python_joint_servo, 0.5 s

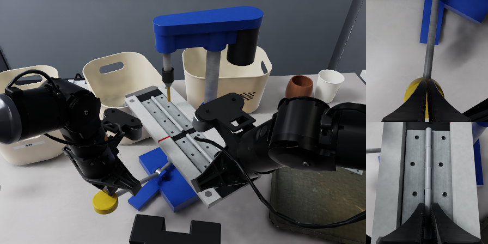R joints 64 70 -49 -22 45 40, 203 -81 191, 48 26 -84, 47 -88 0, 7. L joints -47 89 -60 0 60 -2, 228 120 122, 10 -8 -99, -60 -80 0, 0. Camera -116 6 597, 73 -5 -68, -7 -100 0
right.servo_j([1.120, 1.224, -0.853, -0.376, 0.786, 0.697])
right.gripper.move(0.007)
left.servo_j([-0.815, 1.552, -1.039, 0.003, 1.043, -0.030])
left.gripper.move(0.000)

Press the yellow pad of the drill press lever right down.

right.servo_j([0.995, 1.440, -1.035, -0.296, 0.732, 0.539])
right.gripper.move(0.000)
